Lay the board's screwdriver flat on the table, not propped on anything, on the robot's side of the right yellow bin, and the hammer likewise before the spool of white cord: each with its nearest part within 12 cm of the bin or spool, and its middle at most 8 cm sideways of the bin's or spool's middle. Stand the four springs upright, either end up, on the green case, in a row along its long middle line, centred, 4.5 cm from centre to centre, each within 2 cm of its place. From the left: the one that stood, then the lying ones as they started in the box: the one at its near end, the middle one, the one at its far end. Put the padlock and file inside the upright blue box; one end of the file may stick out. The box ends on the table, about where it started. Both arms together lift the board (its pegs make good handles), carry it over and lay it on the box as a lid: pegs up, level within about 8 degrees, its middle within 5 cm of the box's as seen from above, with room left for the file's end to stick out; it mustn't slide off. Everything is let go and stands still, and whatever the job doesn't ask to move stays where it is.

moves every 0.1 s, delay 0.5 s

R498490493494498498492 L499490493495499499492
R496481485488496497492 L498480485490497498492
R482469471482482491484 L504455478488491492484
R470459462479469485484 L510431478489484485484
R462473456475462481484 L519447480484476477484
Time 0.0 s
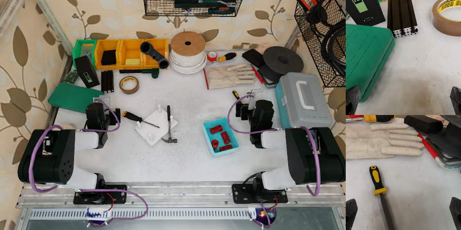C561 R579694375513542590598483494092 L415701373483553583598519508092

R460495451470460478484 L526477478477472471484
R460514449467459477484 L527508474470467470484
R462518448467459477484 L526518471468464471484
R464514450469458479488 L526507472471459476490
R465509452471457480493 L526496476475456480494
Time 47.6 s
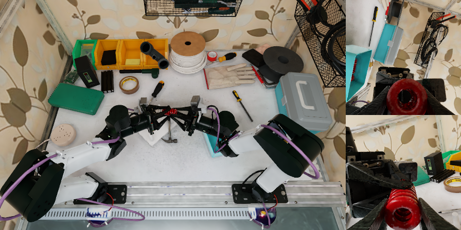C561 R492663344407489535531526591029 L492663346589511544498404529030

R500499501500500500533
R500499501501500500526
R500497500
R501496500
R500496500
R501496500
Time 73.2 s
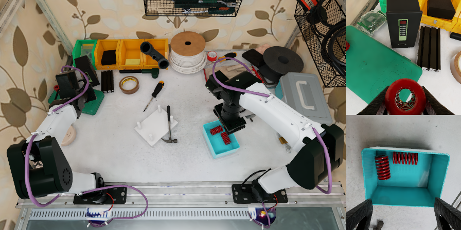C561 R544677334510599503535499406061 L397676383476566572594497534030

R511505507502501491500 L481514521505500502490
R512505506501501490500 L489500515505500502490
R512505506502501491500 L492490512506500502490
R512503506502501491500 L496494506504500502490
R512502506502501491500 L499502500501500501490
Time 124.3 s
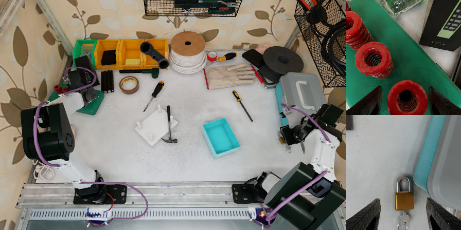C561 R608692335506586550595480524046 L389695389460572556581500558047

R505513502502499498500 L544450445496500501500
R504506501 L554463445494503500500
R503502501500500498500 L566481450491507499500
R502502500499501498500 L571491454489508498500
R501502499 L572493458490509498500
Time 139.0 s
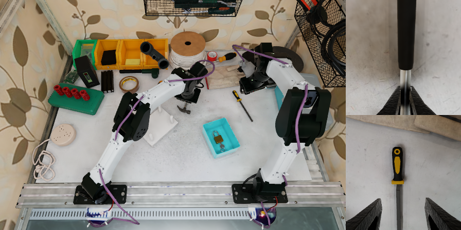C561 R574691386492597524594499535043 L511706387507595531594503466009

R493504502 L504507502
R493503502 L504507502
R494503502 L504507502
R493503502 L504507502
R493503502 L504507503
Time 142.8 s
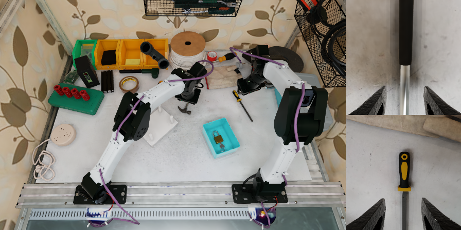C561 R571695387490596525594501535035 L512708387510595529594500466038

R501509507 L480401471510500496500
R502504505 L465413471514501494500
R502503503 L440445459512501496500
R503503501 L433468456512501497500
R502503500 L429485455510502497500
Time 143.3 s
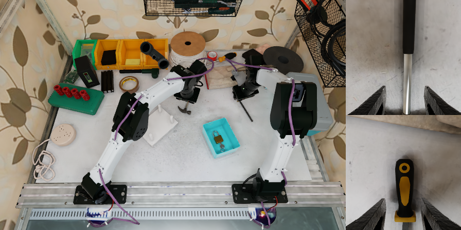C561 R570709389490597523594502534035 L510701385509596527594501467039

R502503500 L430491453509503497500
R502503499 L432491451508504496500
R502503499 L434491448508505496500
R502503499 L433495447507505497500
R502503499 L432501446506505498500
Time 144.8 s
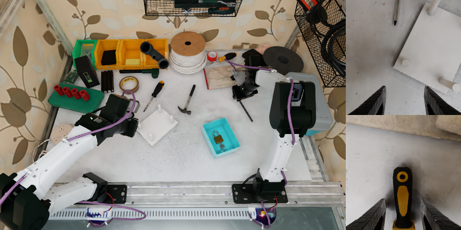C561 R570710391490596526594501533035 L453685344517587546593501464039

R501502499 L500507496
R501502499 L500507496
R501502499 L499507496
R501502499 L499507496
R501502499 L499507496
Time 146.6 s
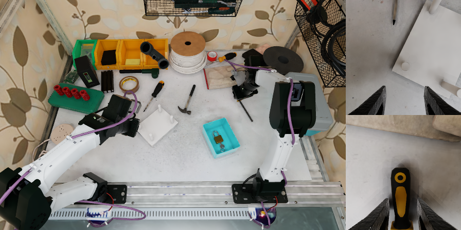C561 R571710391491596526594500533026 L453686345517587546593500464039

R500481494497500500493 L500505496
R500459490497499500490 L500505496
R500441488496500500490 L500505497
R499424491 L500504497
R498414499504499501490 L500503498
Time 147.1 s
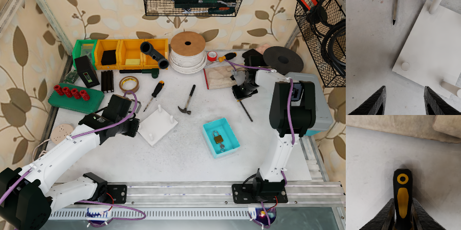C561 R571710391490596526594500533017 L453686345517587546593500464039

R498411501507499501490 L500503497
R498419501508499501490 L500503498
R497429501509499501490 L500503498
R497444500509499501490 L500503498
R497454500509499501490 L500503498
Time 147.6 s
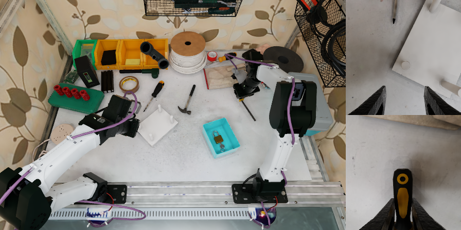C561 R571704389492598518594502533017 L453687345517587546593500464039

R497469502507499502490 L500503498
R497481505506499502490 L500503498
R497481505507499502490 L500502498
R497480505507499502490
R497480505507499501490
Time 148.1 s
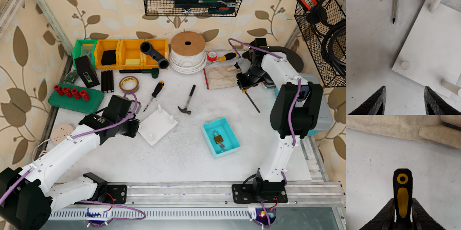C561 R571691390492598519594502533017 L453687344517587546593500464039

R497478505507499501490
R497478505507499502490
R497478505506499502490
R497478504506499502490
R497477504506499502490
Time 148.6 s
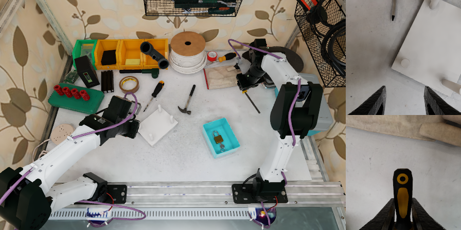C561 R571691390492598519594502533017 L453688344517588545593500464039

R497477504506499502490
R497477504506499501490
R497478504506499501490
R497477504506499501490
R497477504506499502490
R500500500500500500490
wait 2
R499492502
R499483504505500501490
R498481505505500501490
R498481505505500501490
R498481505505500501490
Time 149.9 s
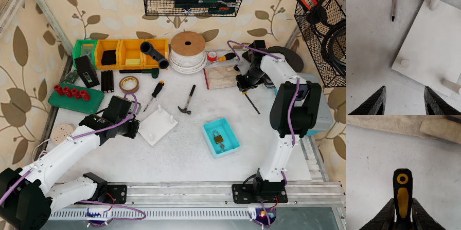C561 R572694389493598516595502533017 L453688344518587545593500464039

R498481505505500501490
R498481505505500501490
R498481505505500501490
R499482505505500501490
R499483504505500501490
R499486502504500501490
R499489501
R499491500
R499492500
R499492500
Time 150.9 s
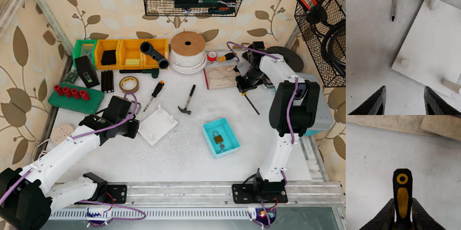C561 R572695389493599515595502532017 L453688344518587545593500464039

R499492500
R496476480499501500490
R492461459496502499490
R483454439494503498490
R475457426492504498490
R469480418489504497490
R468500416487505497490
R469515413485506496490
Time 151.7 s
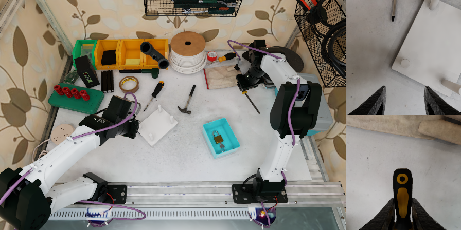C561 R571691389493598518595501532017 L453688344518587545593500464039

R471518414485507495490
R471515418487507495490
R471514420488506495490
R474532435479504493490
R477551449470502491490
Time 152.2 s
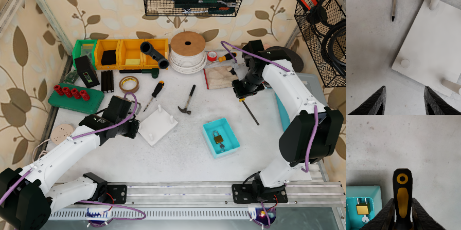C561 R558674364493598517595501532017 L453688344518587545593500464039

R482558492474502494490
R484558523482501497490
R494554522489501499490
R500550514493501499490
R504542504494500499490
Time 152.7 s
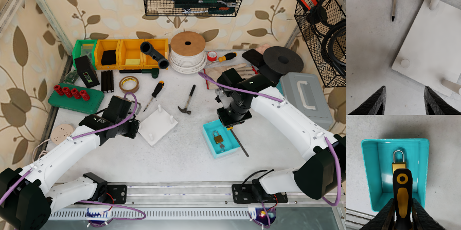C561 R543676336495600506594503533017 L453688344518587545593500464039

R506541496492499497490
R506532494492499497490
R506523494493499497490
R506517492494499495490
R506515491495499493490
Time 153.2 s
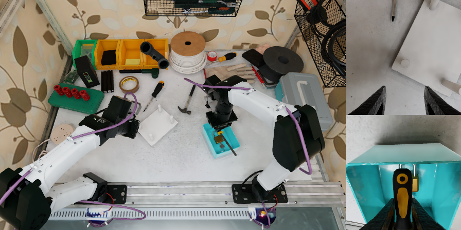C561 R539694340499599489595504530017 L453688344518587545593500464039

R507515490494500493490
R507515491494500494490
R508515491494500494490
R508515491494500494490
R508515491494500494490
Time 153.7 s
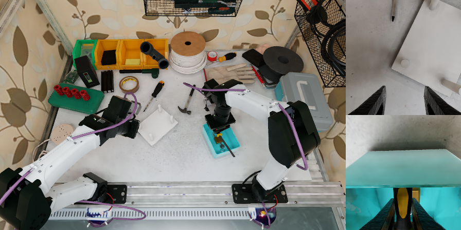C561 R539699340500599488595504530017 L453688344518587545593500464039

R508515491494500494490
R507515491494499494490
R508515491494499495490
R508515491494499495490
R508515491494499495490
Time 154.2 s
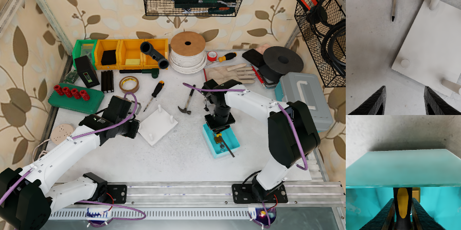C561 R538699340501599488595503530017 L453688344518587545593500464039

R508515491493499495490
R508515491493499495490
R508515491493499495490
R508515491494499495490
R508515491494500495490
R507514492494500495490
R506511493495500496490
R506510494496499496490
R506510494496499496490
R506509494496499496490
R506509494496499496490
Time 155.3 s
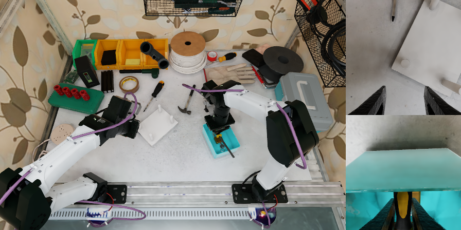C561 R539700339502599487595502530017 L453688344518587545593500464039

R506509494496499496490
R506509494496499496490
R506509494496500496490
R505509494496500497490
R504506495497500498490
R503503496
R503503496
R503503496
R503503496
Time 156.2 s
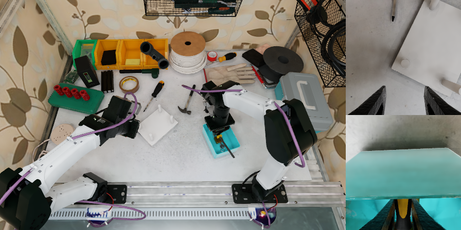C561 R539702339504599485595501530017 L453688344518587545593500464039

R503502497
R502502497
R502502497
R502502497
R502502497499500499514
R502502498499500499513
R502502498499500499512
R502501498
R502501498
R502501498
R505473492498500499500
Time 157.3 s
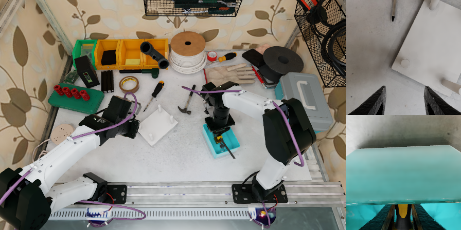C561 R540702338504599484595500530023 L453688344518587545593500464039

R508445487497500498500
R507423490500501499500
R504410496504503501500
R474418513521504508500
R446432527533506513500
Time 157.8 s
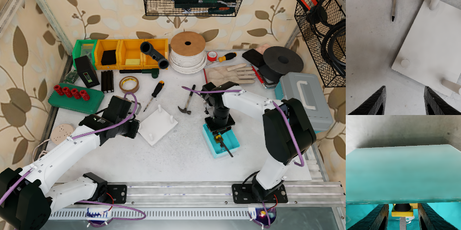C561 R540702338505599484595500530029 L453688344518587545593500464039

R423458527540505514500
R411475528544505516500
R405492529542505516500
R402502531541505516500
R420516532531503514500
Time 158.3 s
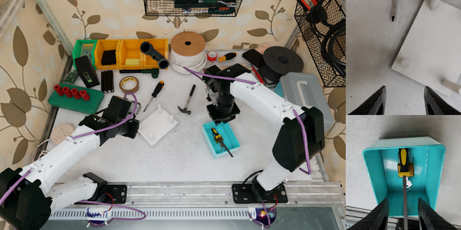C561 R537678340502600493596500529029 L453688344518587545593500464039

R439533532522502510500
R472537531511502506500
R492529530506503503500
R498512524505502504500
R499501518504502503500
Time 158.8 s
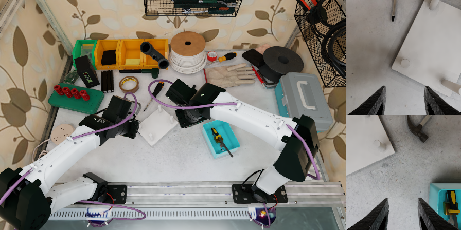C561 R504675343488593535594499535029 L453688344518587545593500464039

R494497508504501503500
R489495501504501503500
R490496502504501503500
R491496503504502503500
R493496505504502503500
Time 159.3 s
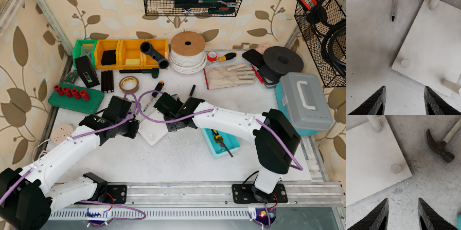C561 R496689349488590542594497534029 L453688344518587545593500464039

R494496507504502503500
R494496507504502503500
R494496507504501503500
R494496506503501503500
R495496506503501503500
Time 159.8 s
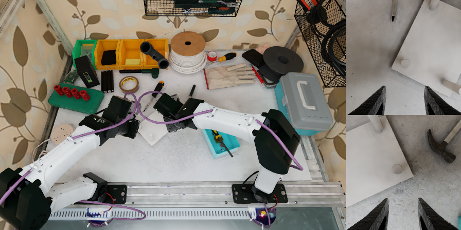C561 R496689349487590543594497534029 L453688344518587545593500464039

R495496506503501503500
R495497506503501503500
R495497506503501503500
R495497506503501503500
R495497506503501503500
R495497506503501502500
R496497505503501502500
R498498504
R498498503
R499499503
R499499502
